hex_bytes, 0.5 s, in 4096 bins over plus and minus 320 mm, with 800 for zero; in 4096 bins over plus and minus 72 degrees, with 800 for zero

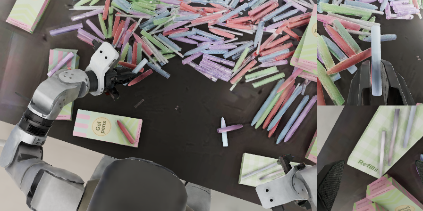R 288 878 -26, 7 100 1, -36 2 93, 82. L -62 902 225, 74 60 30, 58 -36 -73, 10. Camera 951, 0 99 16, 100 0 0

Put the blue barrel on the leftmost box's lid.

80080080080080080000669B6BA5AA93A6FC8A3FFF
